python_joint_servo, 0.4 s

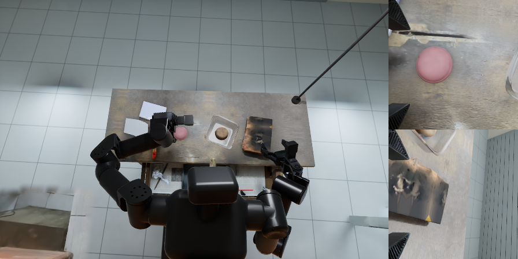R joints 22 -8 -30 -152 11 69 53, 365 -346 141, 77 19 -61, 23 -97 -2, 103. L joints -54 48 -68 -125 -25 75 -84, 410 169 85, 8 -11 -99, -99 -9 -7, 103. Camera 16 49 1312, 32 1 -95, 5 -100 1
right.servo_j([0.389, -0.134, -0.526, -2.650, 0.184, 1.201, 0.931])
right.gripper.move(0.103)
left.servo_j([-0.940, 0.837, -1.194, -2.184, -0.443, 1.313, -1.471])
left.gripper.move(0.103)

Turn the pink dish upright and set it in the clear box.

left.servo_j([-1.056, 0.760, -1.320, -2.084, -0.468, 1.238, -1.549])
